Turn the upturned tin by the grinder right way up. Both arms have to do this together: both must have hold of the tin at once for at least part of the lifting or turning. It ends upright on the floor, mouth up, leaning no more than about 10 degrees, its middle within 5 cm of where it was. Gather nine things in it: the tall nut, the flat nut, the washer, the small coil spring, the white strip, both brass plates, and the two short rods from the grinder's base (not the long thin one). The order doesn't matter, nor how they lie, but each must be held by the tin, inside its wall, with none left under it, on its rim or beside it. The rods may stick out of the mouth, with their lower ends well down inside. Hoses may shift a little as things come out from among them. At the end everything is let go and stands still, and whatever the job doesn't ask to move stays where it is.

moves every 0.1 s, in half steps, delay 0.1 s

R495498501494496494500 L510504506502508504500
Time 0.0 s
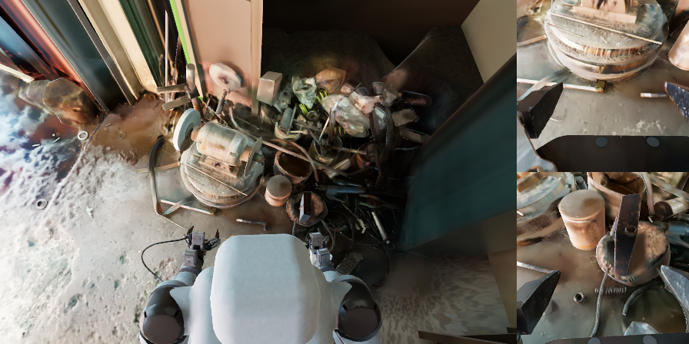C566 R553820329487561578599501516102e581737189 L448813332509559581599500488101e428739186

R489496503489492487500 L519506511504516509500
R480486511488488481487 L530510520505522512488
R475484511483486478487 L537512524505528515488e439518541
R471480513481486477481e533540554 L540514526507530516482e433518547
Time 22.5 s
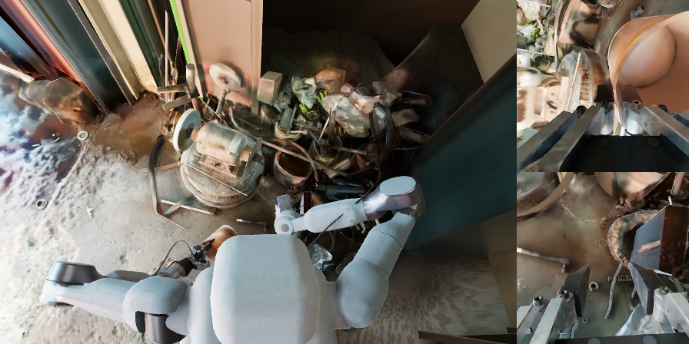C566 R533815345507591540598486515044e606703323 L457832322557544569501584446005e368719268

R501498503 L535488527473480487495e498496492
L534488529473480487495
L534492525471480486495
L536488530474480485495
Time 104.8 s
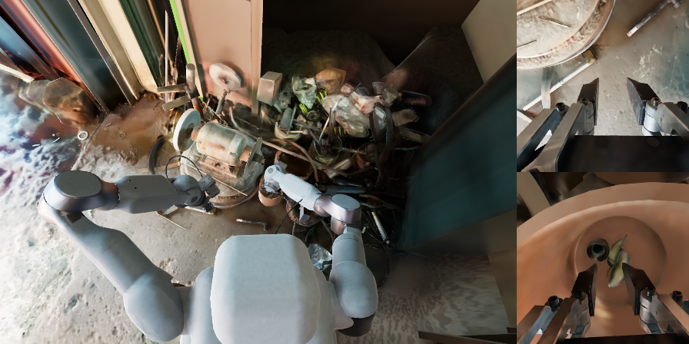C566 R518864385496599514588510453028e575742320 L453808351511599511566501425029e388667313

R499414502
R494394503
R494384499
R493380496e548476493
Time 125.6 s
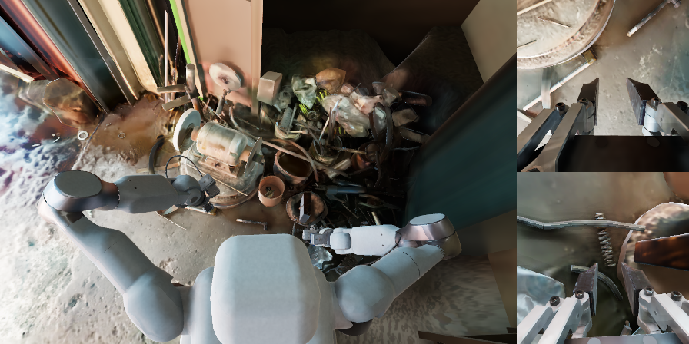C566 R560857335471590531501467595027e627710296 L453808351511599511566501425029e388667313

R502518504501490498500
R502516501501492498500
R497516501501490498500
R497518501501490498500
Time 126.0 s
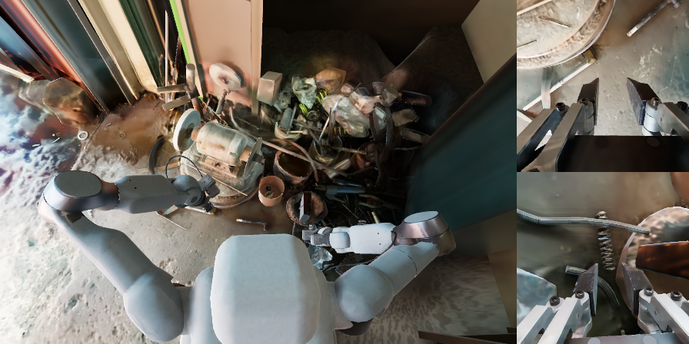C566 R560860337469590531494466594027e625712299 L453808351511599511566501425029e388667313

R499516502501492498500
R499518502501492498500
R499514502501492498500
R498508499
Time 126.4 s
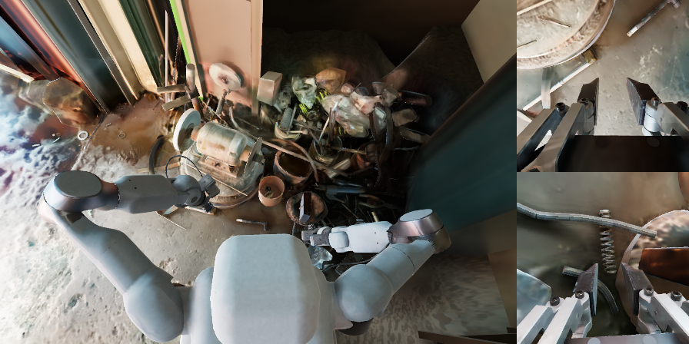C566 R560863338469590530488465593027e623714301 L453808351511599511566501425029e388667313

R499504497
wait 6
R494510503502492501500
R489522507503482502500
R494526510503488499500
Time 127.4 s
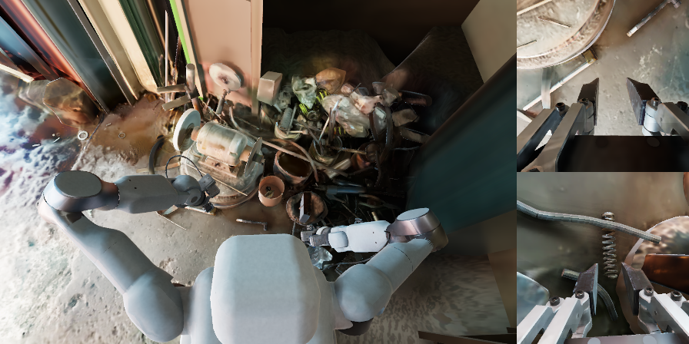C566 R557866338465589529481463591027e621716302 L453808351511599511566501425029e388667313

R503524511
R499520509
R498516511
R498512511
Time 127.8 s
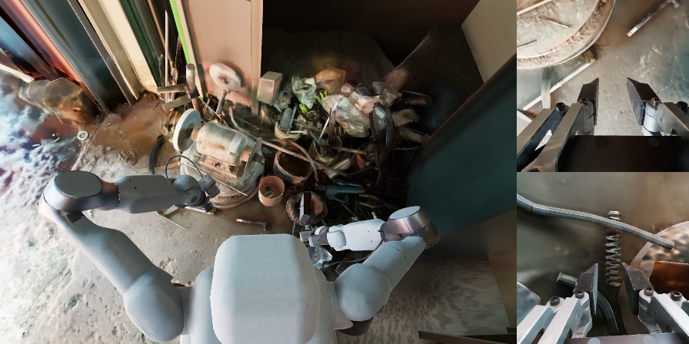C566 R557870339466590528479464591027e618719304 L453808351511599511566501425029e388667313

R501512510
R501512510
R500506507
R501506505500502500474
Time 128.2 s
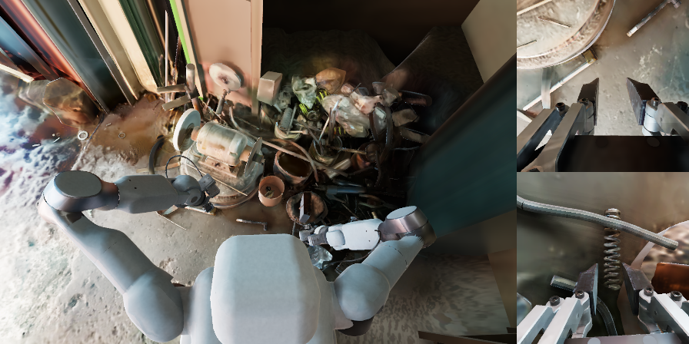C566 R557872340465589528480463591027e617720305 L453808351511599511566501425029e388667313

R501508503500500500474
R501506503500500500482
R502504501501500498482
R502504501501500498482
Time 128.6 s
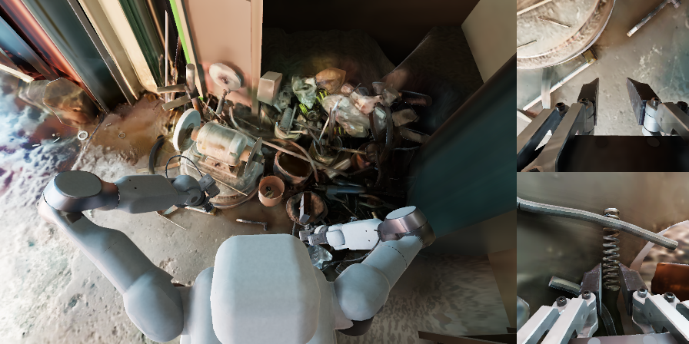C566 R557872340465589528480463591019e617721305 L453808351511599511566501425029e388667313

R502504501
R502504501
R502504501
R502504501
R502504501
R502504501
R502504501
R502504501
R502504501
R502504501
R502496501501502491490
R500488500502502485490
R500482496504504477490
R499480495505508471490
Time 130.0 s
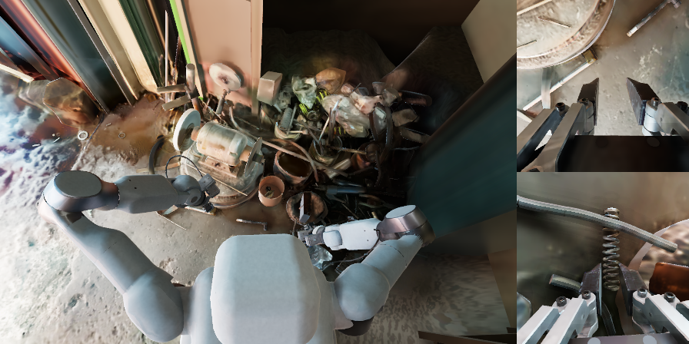C566 R558871340473592530478464591019e616720306 L453808351511599511566501425029e388667313

R489478491506508469490
R488476493506508469490
R492476493505510468490
R494478490502512469490
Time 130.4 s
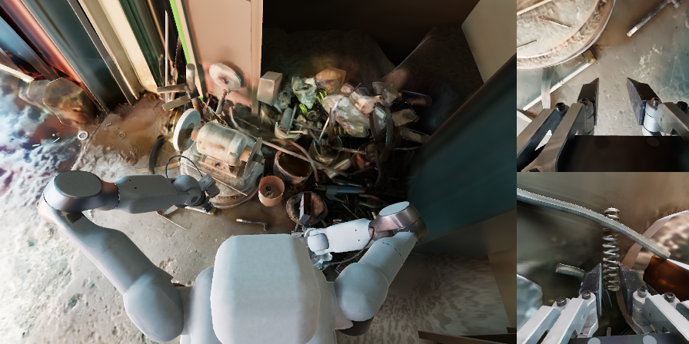C566 R560867338499594534477466591019e609721312 L453808351511599511566501425029e388667313

R502476501504506465490
R525474505505506459490e290458614
R529476505505506459490e306472575
R525478508505506464490e338484540
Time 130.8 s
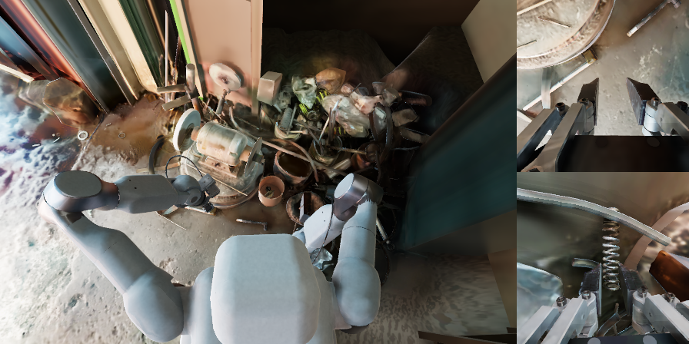C566 R562863334528590533478472594019e576715334 L453808351511599511566501425029e388667313

R509464505503498483490
R496446502498492499490
R493420492495488504490
R485406486492486507490e488398521
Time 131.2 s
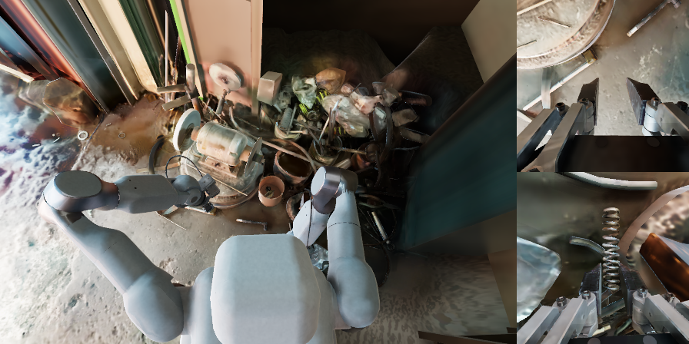C566 R562855335532588534474474593019e561707339 L453808351511599511566501425029e388667313

R476398490491486508490e480382518
R468392502492484507490
R464398518492484507490
R456404532492482507490
